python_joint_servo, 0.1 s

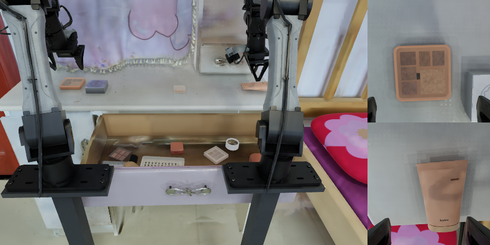R joints -6 126 108 -73 9 -93, 421 -301 71, -2 -15 -99, 100 -6 -1, 68. L joints 17 117 95 -49 6 16, 452 344 81, 33 -2 -94, -1 -100 2, 88. Camera -411 -3 413, 84 -5 -55, -5 -100 3
right.servo_j([-0.108, 2.195, 1.892, -1.268, 0.151, -1.615])
right.gripper.move(0.068)
left.servo_j([0.290, 2.050, 1.653, -0.861, 0.113, 0.274])
left.gripper.move(0.088)

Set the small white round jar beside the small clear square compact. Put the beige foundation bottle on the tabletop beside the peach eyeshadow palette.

right.servo_j([-0.075, 1.991, 1.630, -1.107, 0.172, -1.378])
right.gripper.move(0.069)
left.servo_j([0.276, 1.897, 1.443, -0.847, 0.093, 0.276])
left.gripper.move(0.089)
